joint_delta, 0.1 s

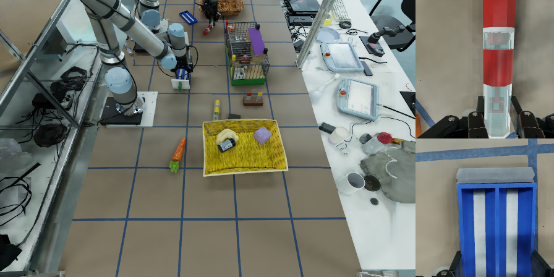R joints 113 -84 143 -149 -91 -64, 268 -113 18, 0 1 -100, 100 -5 0, 73. L joints -67 -104 -129 -36 90 142, 458 422 25, 0 0 -100, -87 49 0, 30. Camera 428 -1120 979, 0 50 -87, 100 0 0

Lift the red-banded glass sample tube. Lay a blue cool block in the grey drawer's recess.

R500501500499500500514 L500500500500500500470
